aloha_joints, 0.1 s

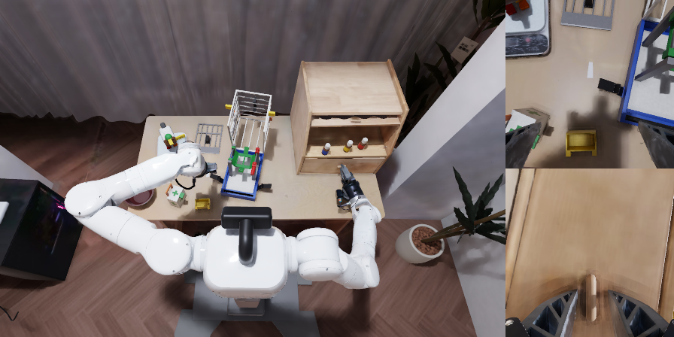R joints -97 -50 96 -61 -76 -31 -36, 478 -442 91, 96 28 -4, -1 18 98, 27. L joints -9 -24 11 -128 -160 23 77, 377 194 220, 32 2 -95, 8 -100 0, 85. Camera -173 -10 1274, 48 -1 -88, 1 -100 1
[-0.165, -0.414, 0.190, -2.227, -2.790, 0.393, 1.342, 0.99, -1.699, -0.876, 1.667, -1.066, -1.318, -0.533, -0.631, 0.31]

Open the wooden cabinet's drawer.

[-0.188, -0.341, 0.184, -2.155, -2.763, 0.413, 1.354, 0.99, -1.694, -0.879, 1.665, -1.061, -1.319, -0.531, -0.629, 0.31]
